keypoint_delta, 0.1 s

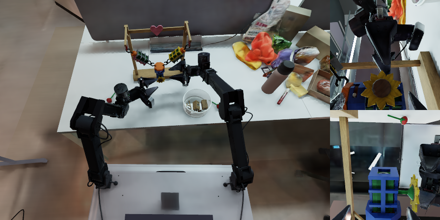R 25 723 630, -99 10 -3, 3 -2 -100, 54. L -58 712 548, 86 0 51, 0 100 0, 63. Camera 865, -1 87 48, 100 1 0

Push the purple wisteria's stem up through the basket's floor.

R525500503508517521495508513 L489510512499499505504491487
